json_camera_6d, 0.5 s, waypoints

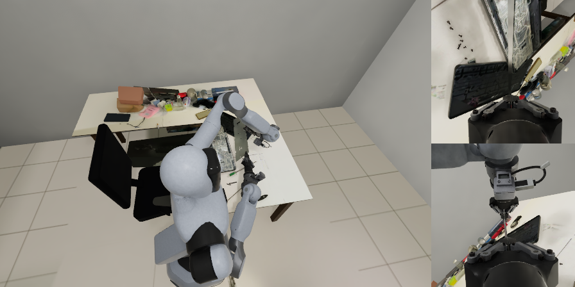R 202 59 1214, 2 -71 70, 73 49 48, 2. L 211 -112 1375, -43 -20 88, -74 -49 -47, 2. Camera 1192, 0 -61 -79
{"right": {"position": [0.202, 0.059, 1.214], "rotation": [0.685, -0.501, -0.529, 0.729, 0.490, 0.478], "gripper": 0.002}, "left": {"position": [0.211, -0.112, 1.375], "rotation": [-0.523, 0.850, -0.062, -0.738, -0.488, -0.466], "gripper": 0.002}}

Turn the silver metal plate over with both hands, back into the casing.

{"right": {"position": [0.128, 0.071, 1.226], "rotation": [0.954, -0.296, -0.049, 0.263, 0.748, 0.609], "gripper": 0.000}, "left": {"position": [0.103, -0.076, 1.408], "rotation": [-0.626, 0.612, -0.483, -0.260, -0.748, -0.611], "gripper": 0.000}}
